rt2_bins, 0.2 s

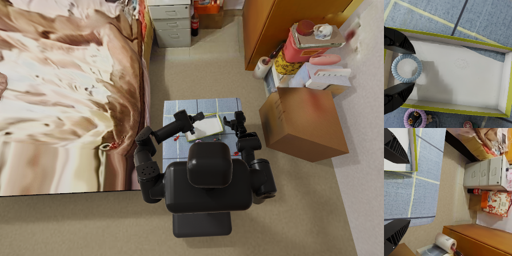R 471 -234 165, 79 10 -60, 14 -99 2, 94. L 422 50 44, 7 -16 -98, -93 -36 0, 55. Camera -38 59 1440, 32 -1 -95, -5 -100 -1

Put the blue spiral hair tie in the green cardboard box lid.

0 128 128 128 128 128 128 0 128 127 120 128 128 128 139
